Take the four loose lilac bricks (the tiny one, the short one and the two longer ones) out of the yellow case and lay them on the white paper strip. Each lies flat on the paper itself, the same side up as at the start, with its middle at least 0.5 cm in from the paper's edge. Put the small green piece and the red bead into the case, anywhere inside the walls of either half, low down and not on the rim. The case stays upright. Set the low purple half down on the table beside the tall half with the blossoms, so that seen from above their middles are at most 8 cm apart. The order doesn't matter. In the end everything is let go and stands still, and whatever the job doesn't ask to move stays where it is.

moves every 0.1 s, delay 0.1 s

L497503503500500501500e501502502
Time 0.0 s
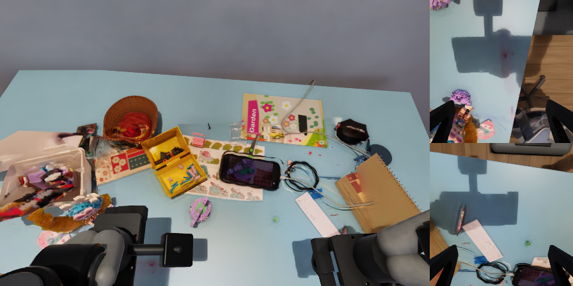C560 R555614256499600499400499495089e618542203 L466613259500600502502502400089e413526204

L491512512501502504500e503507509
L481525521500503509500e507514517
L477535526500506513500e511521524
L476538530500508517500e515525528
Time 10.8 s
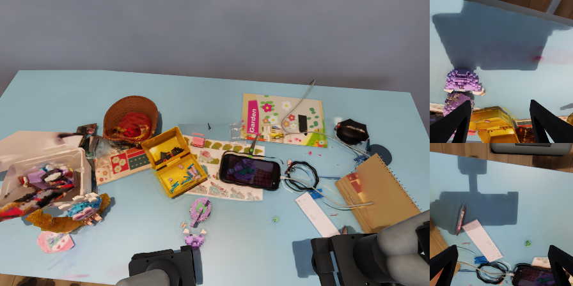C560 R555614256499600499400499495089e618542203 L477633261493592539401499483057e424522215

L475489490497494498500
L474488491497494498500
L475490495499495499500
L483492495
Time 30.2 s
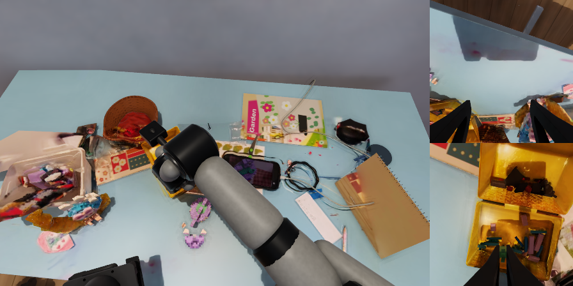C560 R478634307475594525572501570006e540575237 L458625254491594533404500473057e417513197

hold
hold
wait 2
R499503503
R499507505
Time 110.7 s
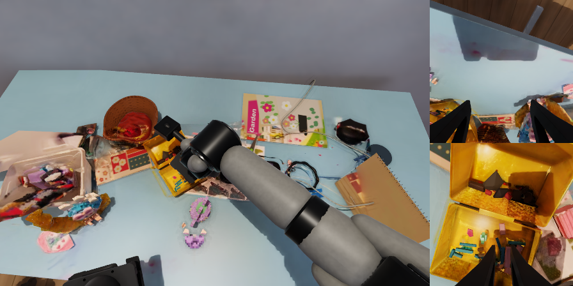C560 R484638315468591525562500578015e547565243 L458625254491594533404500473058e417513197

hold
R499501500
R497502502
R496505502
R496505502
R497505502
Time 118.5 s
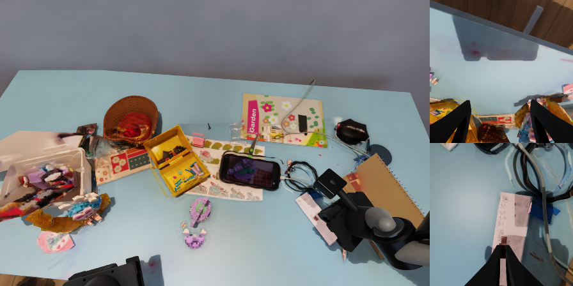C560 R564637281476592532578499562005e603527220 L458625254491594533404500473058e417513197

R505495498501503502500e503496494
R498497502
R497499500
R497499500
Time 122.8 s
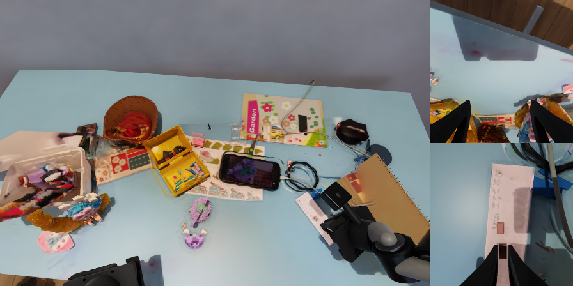C560 R567646278476591533581501558014e603532220 L458625254491594533404500473058e417513197

hold
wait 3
R501496500
R500492500
R500488499
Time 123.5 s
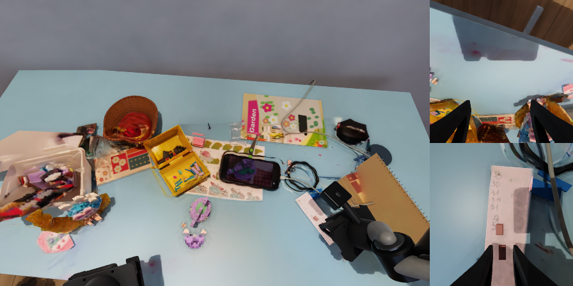C560 R567646279476591533581500558019e603532220 L458625254491594533404500473058e417513197

R498485498
R497484497
R498484497
R498488497
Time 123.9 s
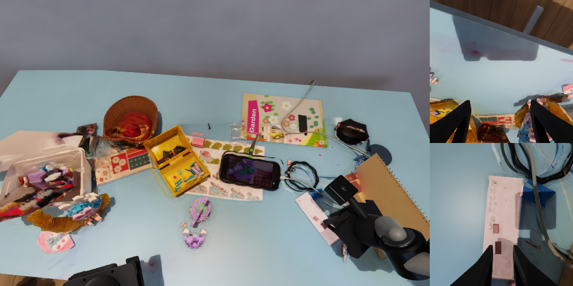C560 R567639280476591534581499558019e604528218 L458625254491594533404500473058e417513197

R498495496
R497500495
R497501494
R497501494
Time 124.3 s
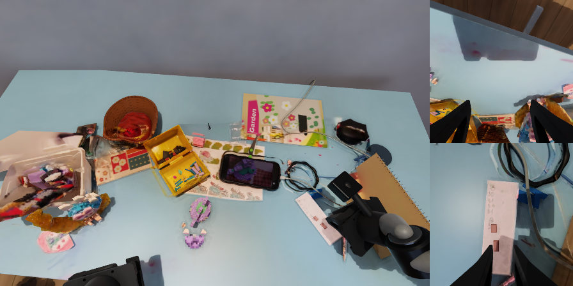C560 R568637280477591535581499558019e604526217 L458625254491594533404500473058e417513197

R497501495
R497501495
R498501497
R498500498
hold
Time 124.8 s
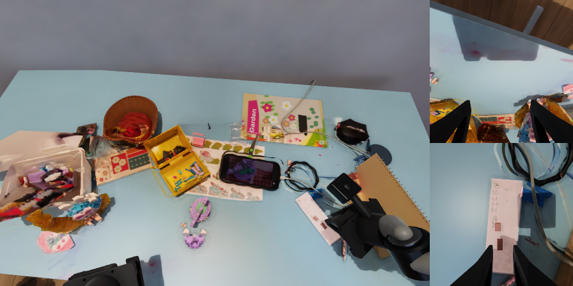C560 R567637279476591534581500558019e604526217 L458625254491594533404500473058e417513197

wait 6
R495501502500498499500e499502503
R482504508500494499500e495509510
R462507517501489498500e489519520
R440508527502484498500e482530529
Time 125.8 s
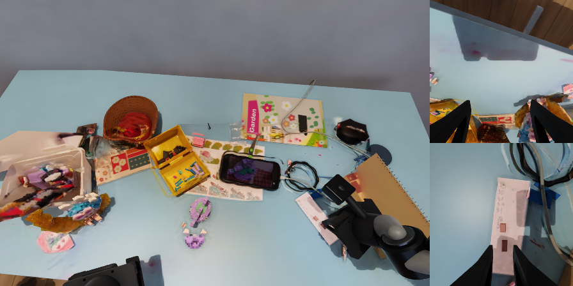C560 R563638280476592531578500563019e603529219 L458625254491594533404500473058e417513197

R428510531502482498500e475538533
R417509532503483499500e468545533
R410504531504486500500e462550530
R408498530504490501500e456552526
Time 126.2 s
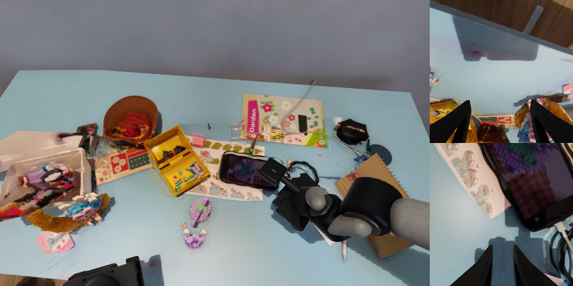C560 R535640293472592529561493579019e592543231 L458625254491594533404500473058e417513197

R414493528503495502500e452552520
R424489525502500503500e450549513
R437488520499505503500e450543507
R452491514496508503500e452537503
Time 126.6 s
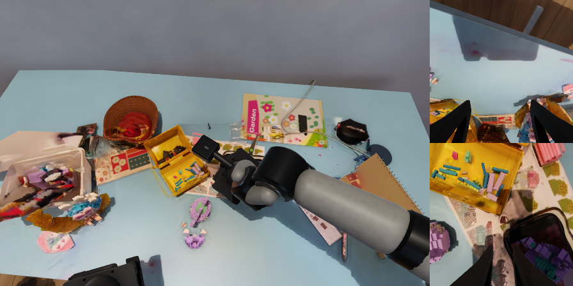C560 R503635306470590532558490581019e574562238 L458625254491594533404500473058e417513197

R464494508495510504500e458530499
R475498503494509504500e466523497
R486501501494508502500e474516496
R493502500496506501500e483509498
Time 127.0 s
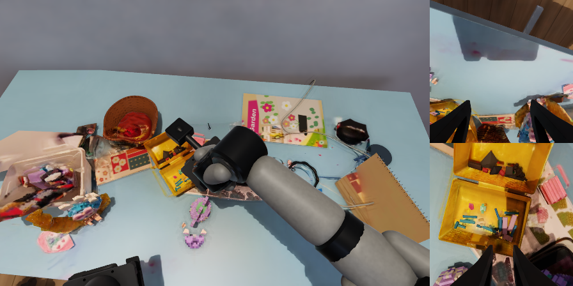C560 R491631309470591530568497574019e559573238 L458625254491594533404500473058e417513197

R496502499498502501500e492504499
R501502501
R502501502
R501501501
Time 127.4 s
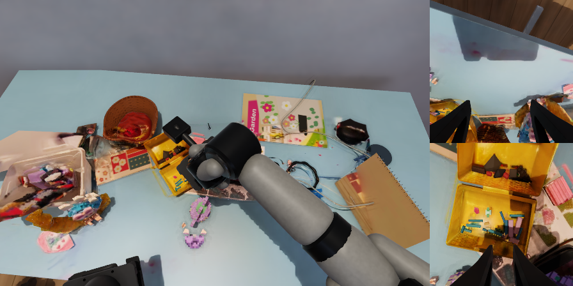C560 R489631309470591528569500572019e556575238 L458625254491594533404500473058e417513197

R502502501
R501501501
hold
hold
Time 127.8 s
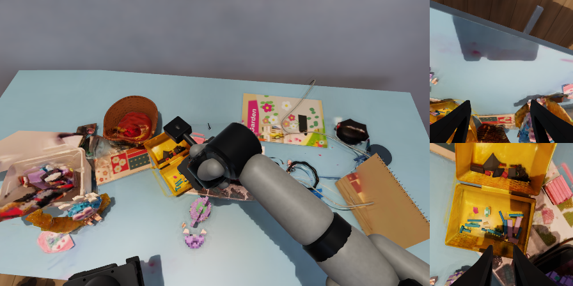C560 R489632309470591528570500572019e556575238 L458625254491594533404500473058e417513197

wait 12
R501504502501500500495
R500507504501500501495
R499508503501500502500
R498507502
R498506502501499502500
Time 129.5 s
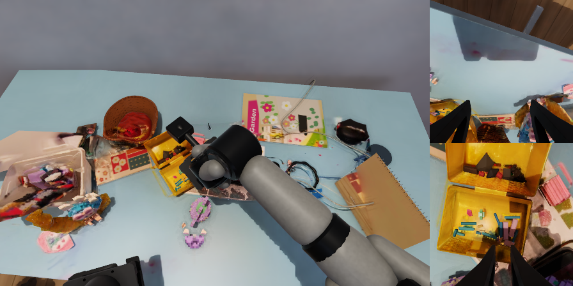C560 R490634311470591530571500571015e556575238 L458625254491594533404500473058e417513197

R499506502
R498504502502499502500
R499506501
R498506500
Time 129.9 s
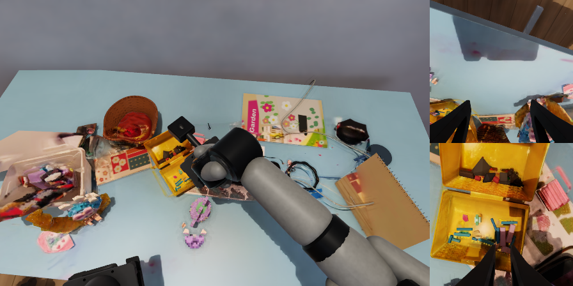C560 R490635312468589532571500571015e556575238 L458625254491594533404500473058e417513197

R498505500500499502500
R498505500
R497504500501499502500
R499506500
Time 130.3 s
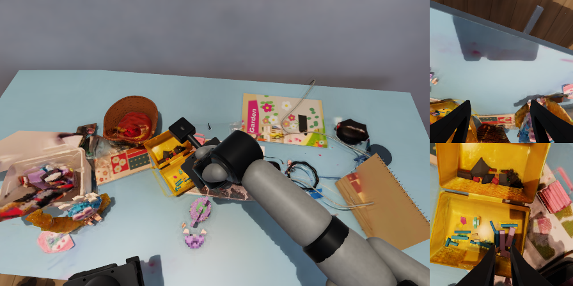C560 R490637313467589533571500571015e556576237 L458625254491594533404500473058e417513197

R499506500
R498505500
R497504500
R494503500
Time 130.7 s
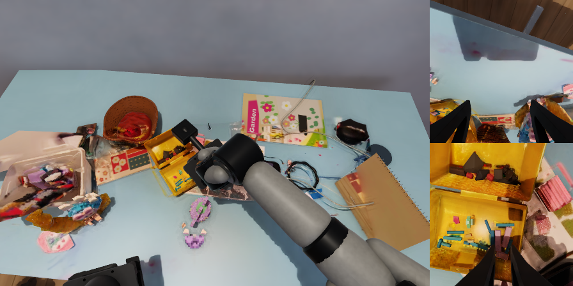C560 R491640313468589533571500570015e556576237 L458625254491594533404500473058e417513197

R494502500
R495500499
R496499499
R496499499
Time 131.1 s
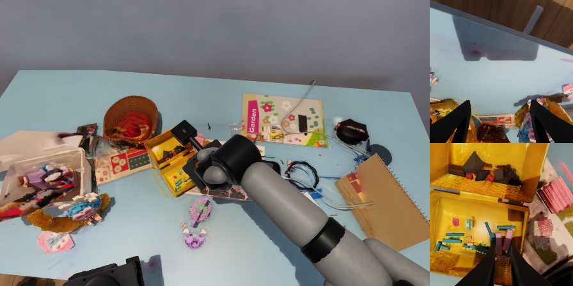C560 R490641314467589533571500570015e555576237 L458625254491594533404500473058e417513197

R496499499
R496500498
R497500499
hold
hold
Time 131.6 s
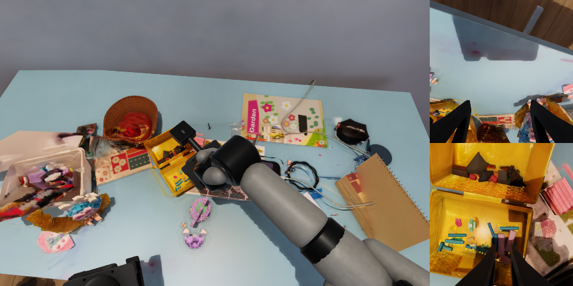C560 R490641313467589532571501571015e555576237 L458625254491594533404500473058e417513197

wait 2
R499500500501499500491
R498502500501499500491
R499504502
R499506503500501500505
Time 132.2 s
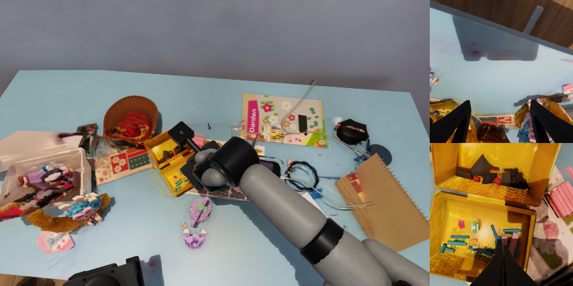C560 R489641313466588533570500572000e555576237 L458625254491594533404500473058e417513197

R499507502500501500505
R498505503500500500505
R499505503500500500505
R500504502500500500505
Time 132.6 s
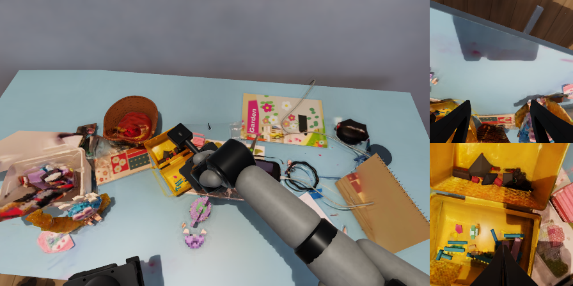C560 R488644314466588532570500572000e553576237 L458625254491594533404500473058e417513197

R498502502500500500505
R499502502500501500505
R498501503500501500505
R498501504500500500505
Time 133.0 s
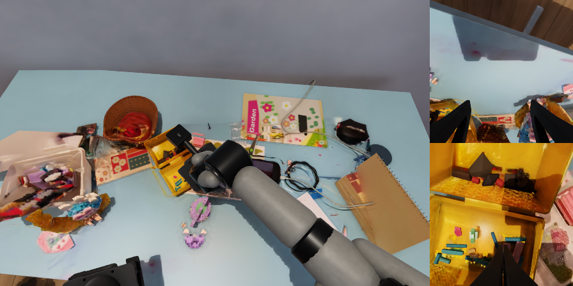C560 R487645314466588532569500572000e551575238 L458625254491594533404500473058e417513197

R498500505500500500505
R499501505500501500505
R499501505500501500505
R499501504499501500505
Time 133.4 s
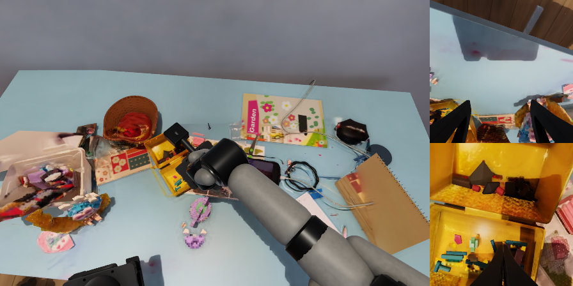C560 R485645315466588533569500572000e549574239 L458625254491594533404500473058e417513197

R500501503499501500505
R501501501500500500505
R502497501500500500505
R502493501500500500505
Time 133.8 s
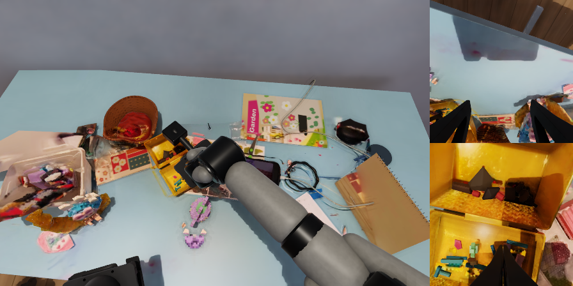C560 R484645316466588532569501572000e548573239 L458625254491594533404500473058e417513197

R504489499500501500514
R507486498500501500514
R509487497501501499508
R511489496
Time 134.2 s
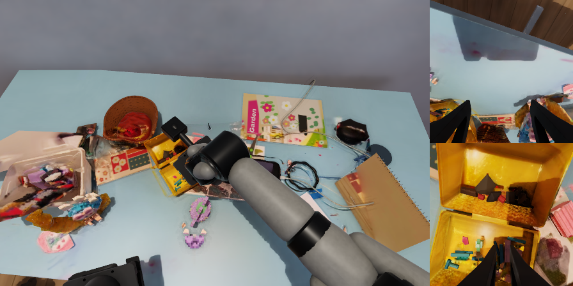C560 R485639316465588532569501572013e550573239 L458625254491594533404500473058e417513197

R508494497
R506499499
R505502499
R503501500
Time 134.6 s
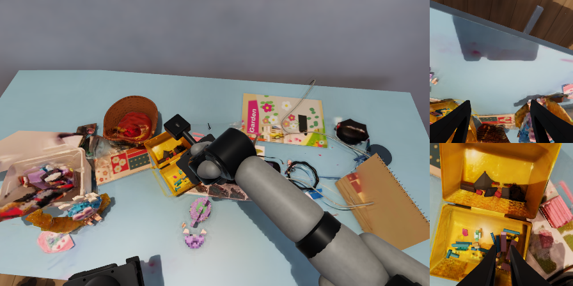C560 R487637315465588533570501572014e553574239 L458625254491594533404500473058e417513197

R503501500
R503501500
R502501499
hold
hold
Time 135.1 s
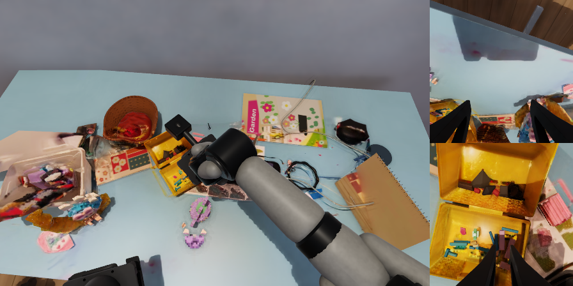C560 R487637315466588533570500571014e553574238 L458625254491594533404500473058e417513197

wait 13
R500502500501500502500
R499503500503501503500
R500505499504502504500
R499505499503501504500
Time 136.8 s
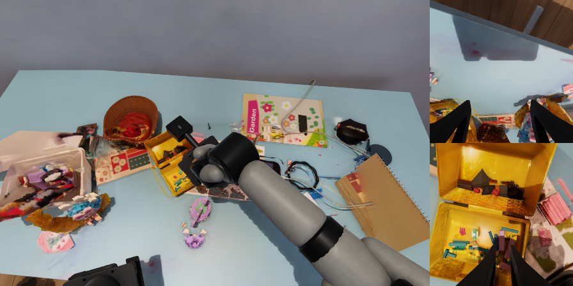C560 R487638315465587535570500571014e554576238 L458625254491594533404500473058e417513197

R499505501
R499504502
R497503503
R498503502
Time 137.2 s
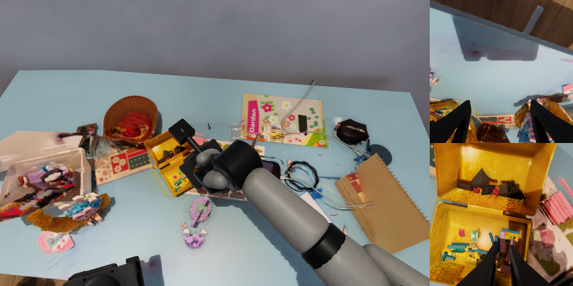C560 R488640315463585538571500570014e556578236 L458625254491594533404500473058e417513197

R497501501
R496499501
R497499501
R497500501
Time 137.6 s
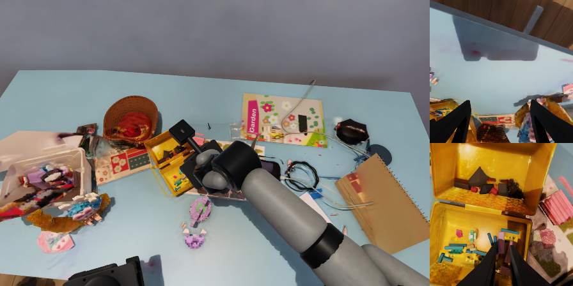C560 R487640315463585538572500570014e555578236 L458625254491594533404500473058e417513197

R497500500
hold
hold
hold
hold
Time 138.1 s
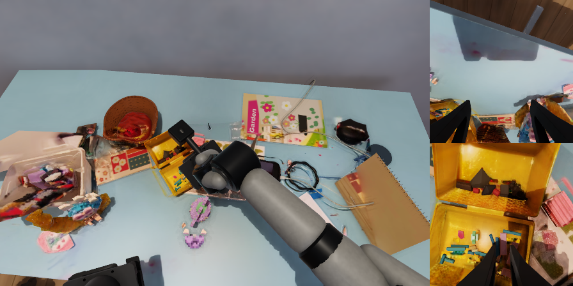C560 R487640315462585537571501570014e555578236 L458625254491594533404500473058e417513197

R499502501500500500492
R499503502500500500492
R499505503
R498506504500501500505
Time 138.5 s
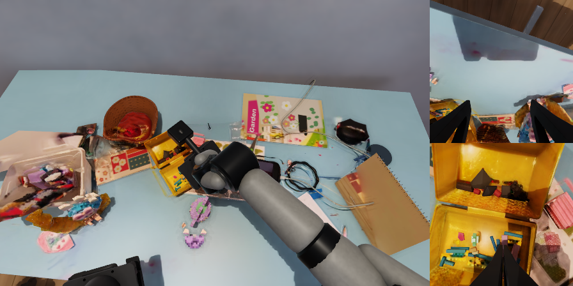C560 R486642315462585537571501570001e554578236 L458625254491594533404500473058e417513197

R497505503500501500505
R497504503500500500505
R498504503500500500505
R500504503500500500505
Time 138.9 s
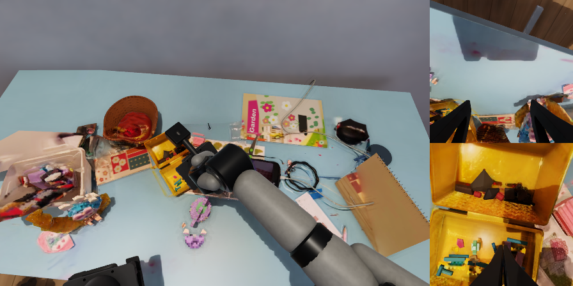C560 R485644316462585537571501571001e552577237 L458625254491594533404500473058e417513197

R499502503500500500505
R500502503500501500505
R503501503500501500505
R505501503500501500505
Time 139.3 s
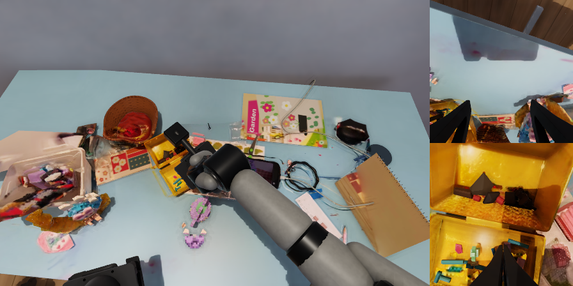C560 R484645317462585537571500571001e550576237 L458625254491594533404500473058e417513197

R507501504500501500505
R507501505500501500505
R508501505500501499505
R508501505500501499505
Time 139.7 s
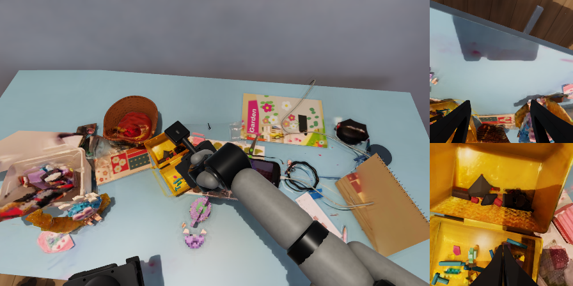C560 R484645318462584537571501571001e550576237 L458625254491594533404500473058e417513197

R506501503499500500505
R505501502499500500505
R506498503500501499505
R507494503500501499505
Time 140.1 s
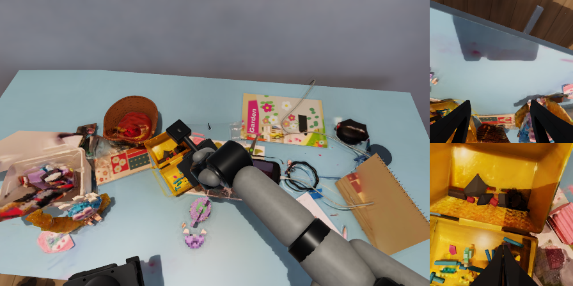C560 R485645318461585537570501571001e551575238 L458625254491594533404500473058e417513197

R507490499500501499514
R506487496500501500514
R506488494501501500507
R508490492
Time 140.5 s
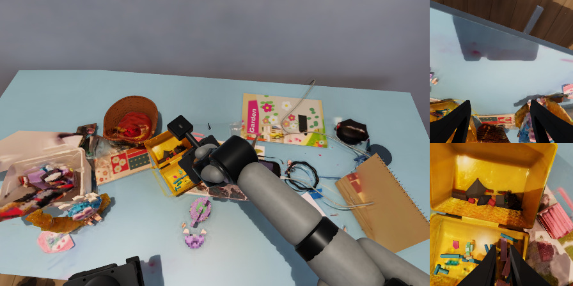C560 R486639318461584538570501571013e553576238 L458625254491594533404500473058e417513197

R508496492
R505500496
R504501499
R503501499
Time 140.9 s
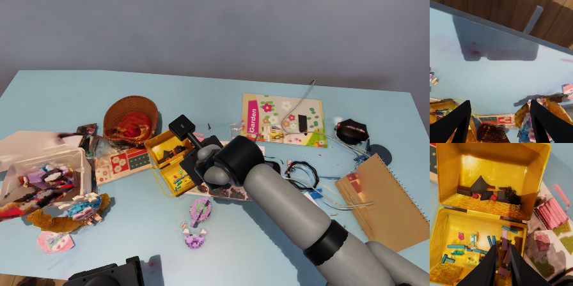C560 R487637316461584538571501571014e556577236 L458625254491594533404500473058e417513197

R503501499
R503501499
R503501499
R502501499
hold
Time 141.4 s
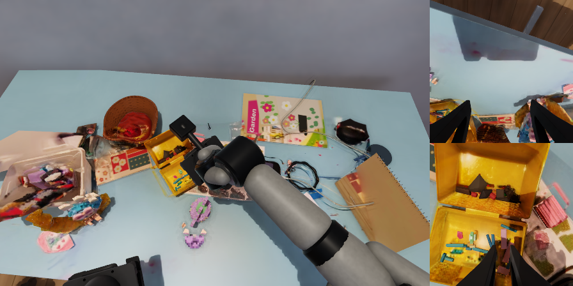C560 R488637316462584538571501570014e556577236 L458625254491594533404500473058e417513197

hold
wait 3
R500498500497500497500
R500496500494499494500
R498492502494498494500
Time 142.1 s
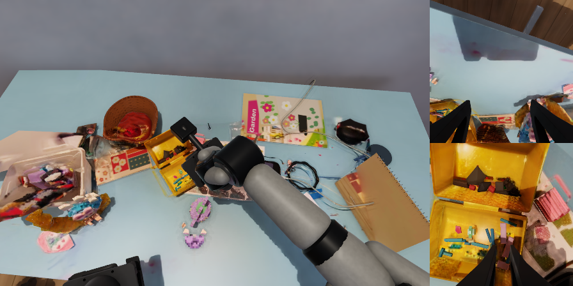C560 R489639315465587535571500570014e555576237 L458625254491594533404500473058e417513197

R495488503494498495500
R496495503496499497500
R496500503
R497503502
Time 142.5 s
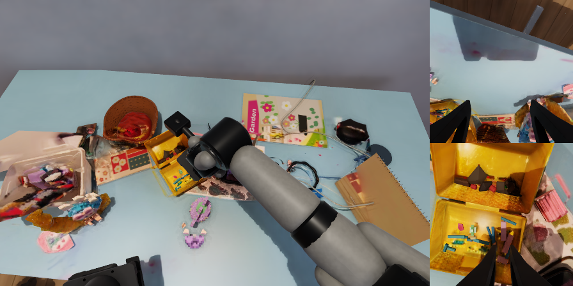C560 R488636316471591529570500571014e550570241 L458625254491594533404500473058e417513197

R498504502
R496502501
R496500501
R497499502
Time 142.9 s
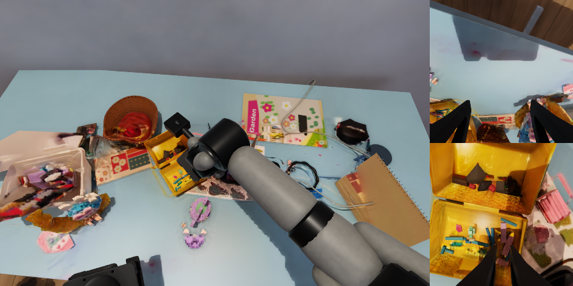C560 R488638316471591528570500571014e549569241 L458625254491594533404500473058e417513197

R498500501
hold
R498499501
hold
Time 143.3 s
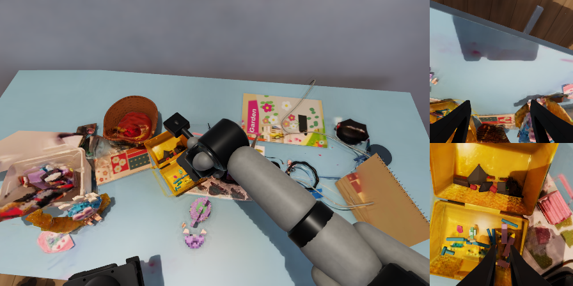C560 R488638316471591528570500572014e549569241 L458625254491594533404500473058e417513197

hold
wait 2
R500500502
R501500504
R500502505
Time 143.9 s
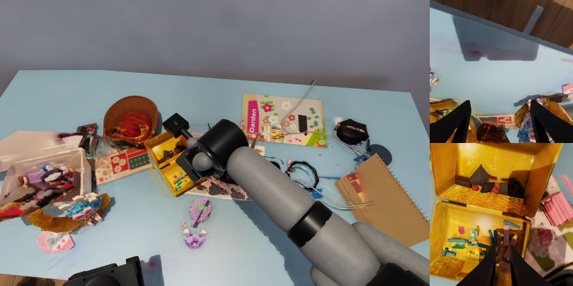C560 R487638316470591528570501572014e549569241 L458625254491594533404500473058e417513197

R499502504
R498502502
R498503502
R499503502
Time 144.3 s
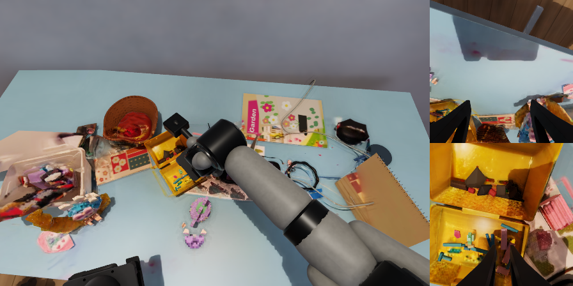C560 R487640317470591528570501572014e547568242 L458625254491594533404500473058e417513197

R498502502
R498502502
R498502502
R499503502
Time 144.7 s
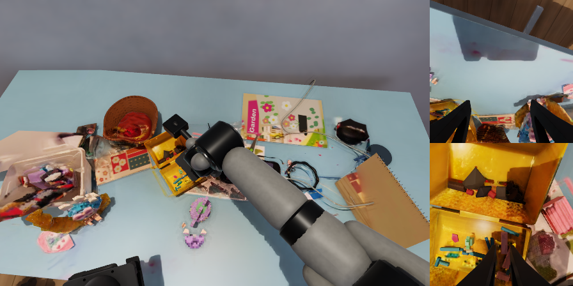C560 R487641317470591528570501572014e545568242 L458625254491594533404500473058e417513197

R499503502
R499503502
R498501502
R499499502
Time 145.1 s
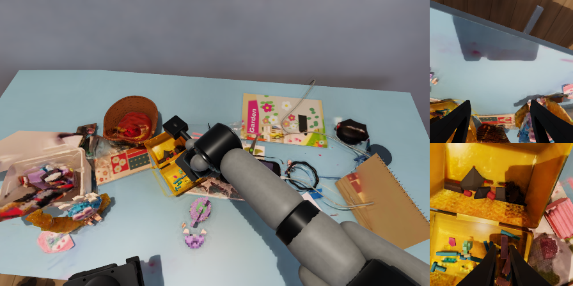C560 R486643318470591528570501572014e544567242 L458625254491594533404500473058e417513197

R499498502
hold
hold
hold
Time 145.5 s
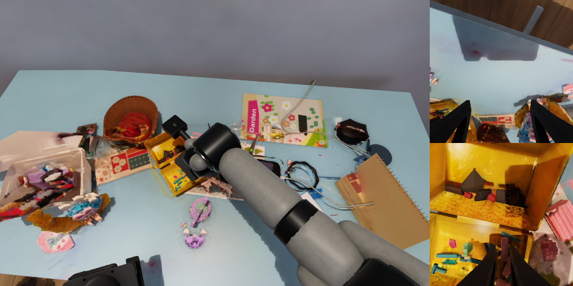C560 R486643318470591528570501572014e543567242 L458625254491594533404500473058e417513197

hold
R501500501
hold
R500503501
R499504501
R498503500
R498502501
R498503501
